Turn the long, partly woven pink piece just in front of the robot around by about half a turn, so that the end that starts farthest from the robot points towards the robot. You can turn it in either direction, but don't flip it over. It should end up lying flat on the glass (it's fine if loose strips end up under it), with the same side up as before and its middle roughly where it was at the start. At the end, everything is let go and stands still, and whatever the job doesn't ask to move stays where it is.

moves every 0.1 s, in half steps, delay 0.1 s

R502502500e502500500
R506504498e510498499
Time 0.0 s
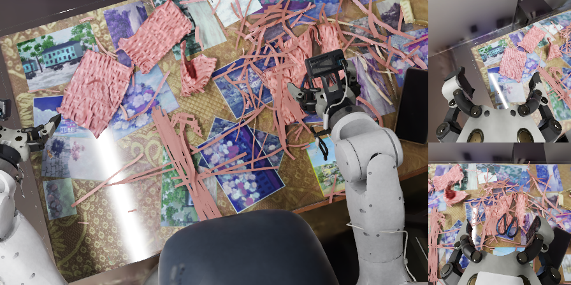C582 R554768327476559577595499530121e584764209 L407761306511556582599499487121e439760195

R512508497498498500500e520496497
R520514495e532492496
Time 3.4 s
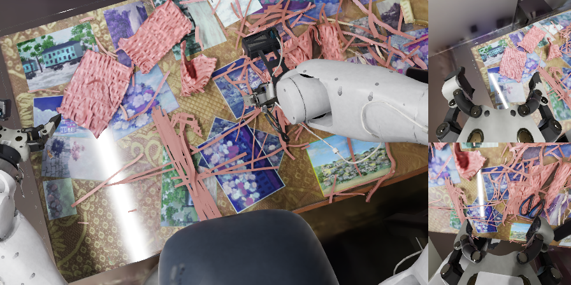C582 R526772316485596525592505538121e588661274 L407761306511556582599499487121e439760195

R403556409484492491500e386514526
R413554401484492491500e393518518
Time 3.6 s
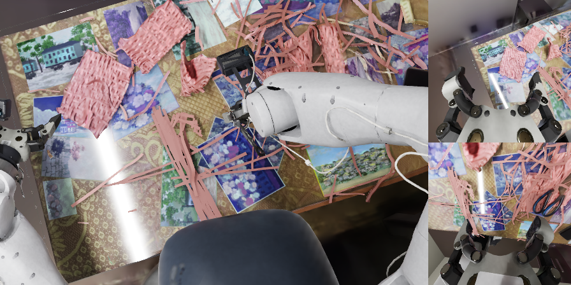C582 R516778307487597519592505540121e577662277 L407761306511556582599499487121e439760195

R424550398485492489500e397520510
R432548398485492489500e404522503
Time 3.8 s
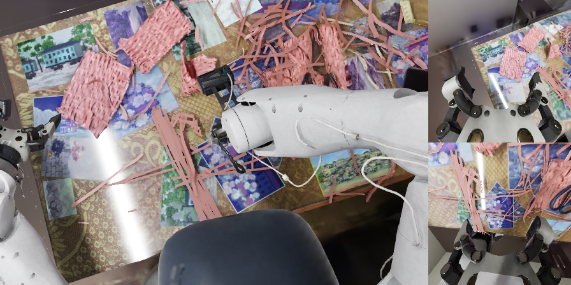C582 R509783297490599513591504541121e567664278 L407761306511556582599499487121e439760195

R441544401486494491500e414524499
R451538405488494491500e424524496
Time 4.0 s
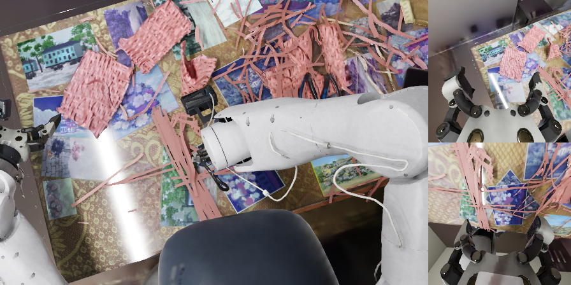C582 R503787287493599508591503542121e559666278 L407761306511556582599499487121e439760195

R461534412490494491500e432522492
R466528422490494493500e440520491
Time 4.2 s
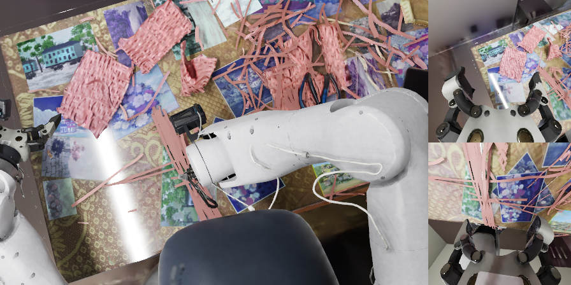C582 R499790279496600504590502543121e552668277 L407761306511556582599499487121e439760195

R476522433492494494500e453516489
R481518447494496494500e462514492
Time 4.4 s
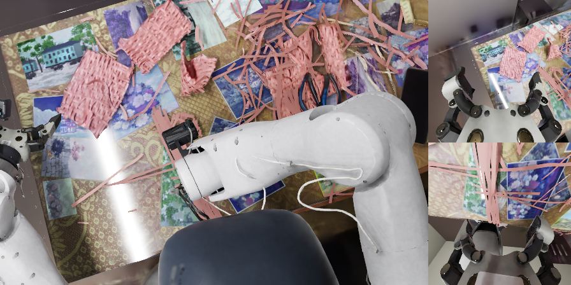C582 R496792272498600501589501545121e547670276 L407761306511556582599499487121e439760195

R486512459496498496500e472512492
R491508475e484506495
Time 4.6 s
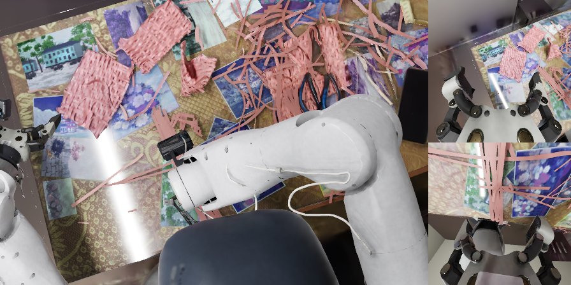C582 R495794268500600500589500545121e544671276 L407761306511556582599499487121e439760195

R497504490e494502498
R500502494
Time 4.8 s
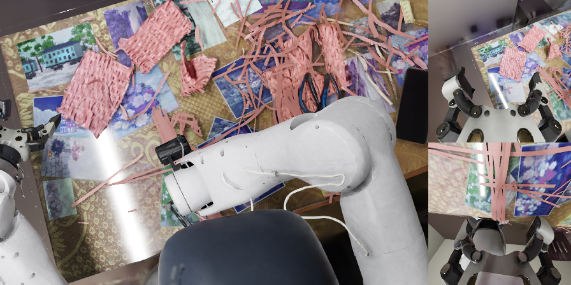C582 R494794267500600500589500546121e543671275 L407761306511556582599499487121e439760195

hold
hold
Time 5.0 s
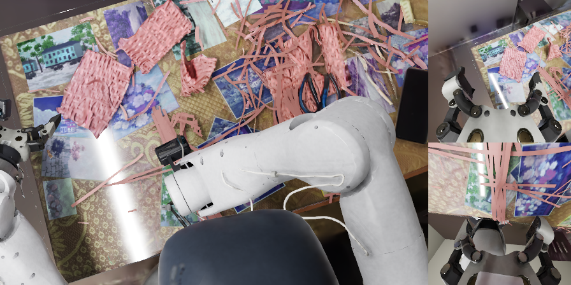C582 R494794267500600500589500546121e543671275 L407761306511556582599499487121e439760195

hold
R500524494498500500460
R502548492498500500460
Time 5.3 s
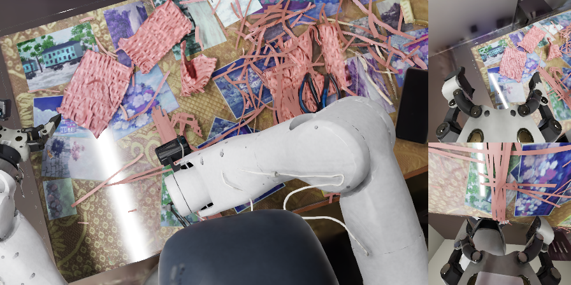C582 R494795266500600499589501546110e543673276 L407761306511556582599499487121e439760195

R504560492500502500467
R502560494500502500487
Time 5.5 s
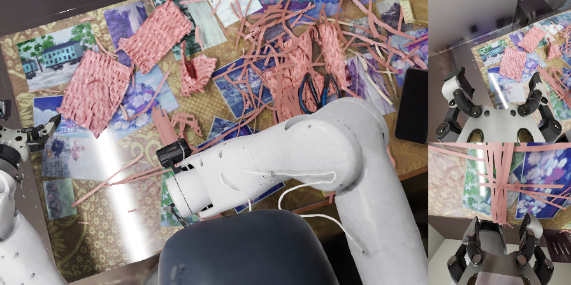C582 R495801266499600500589501545080e542677276 L407761306511556582599499487121e439760195

R502550494
R502542500e498542506
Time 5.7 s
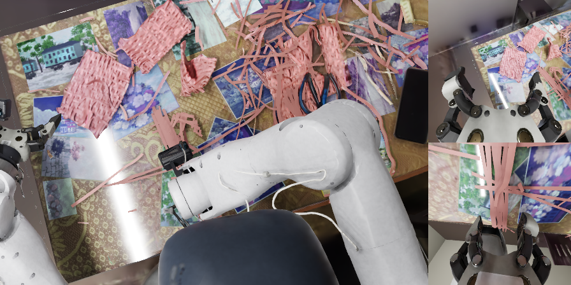C582 R495807265499600499589501545077e540682277 L407761306511556582599499487121e439760195

R500528502e502530506
R500520502
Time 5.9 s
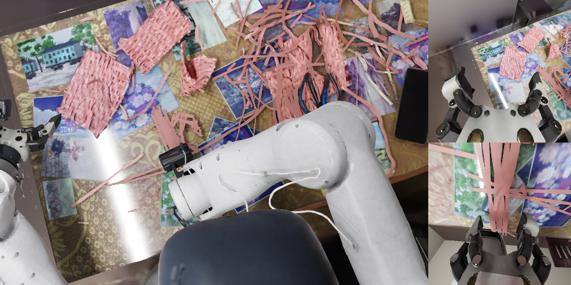C582 R495810264500600499589501545077e540684277 L407761306511556582599499487121e439760195

R500512504
R502510504
